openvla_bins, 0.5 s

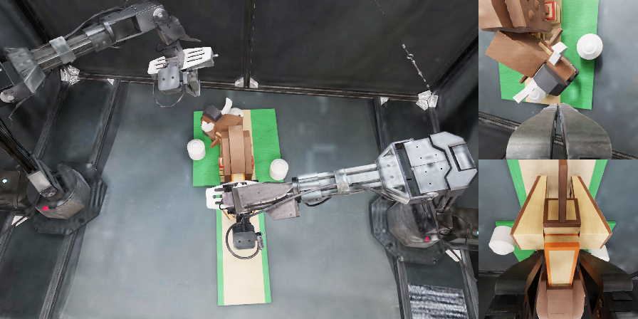R -1 75 804, -4 4 100, -100 5 -4, 31. L -108 -170 810, 26 56 79, -97 16 20, 0. Camera 867, 1 -44 -90

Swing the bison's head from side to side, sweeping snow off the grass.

127 119 132 128 128 128 0 126 132 138 128 128 128 0
